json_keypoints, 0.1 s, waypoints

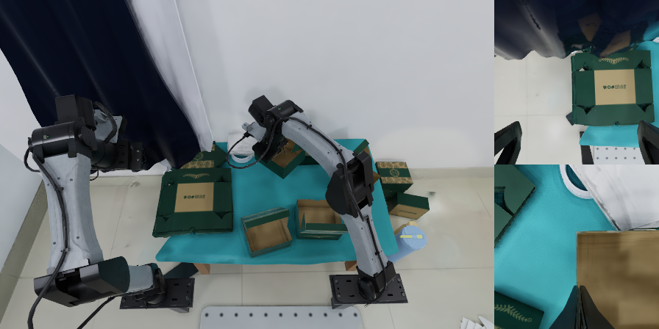R 396 -25 142, 14 14 -98, 70 -71 0, 2. L 276 356 318, 45 -2 -89, 0 -100 2, 98. Camera -131 30 903, 55 1 -84, -2 -100 -2
{"right": {"points": [379.2, -42.4, 259.4, 388.0, -17.5, 141.8, 403.5, -33.2, 141.7]}, "left": {"points": [221.9, 357.6, 425.1, 276.0, 296.5, 319.2, 276.3, 414.7, 317.1]}}

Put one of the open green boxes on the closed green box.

{"right": {"points": [377.8, -52.0, 285.5, 390.7, -22.4, 169.5, 406.2, -36.3, 169.5]}, "left": {"points": [221.9, 357.6, 425.2, 276.0, 296.5, 319.3, 276.3, 414.7, 317.2]}}
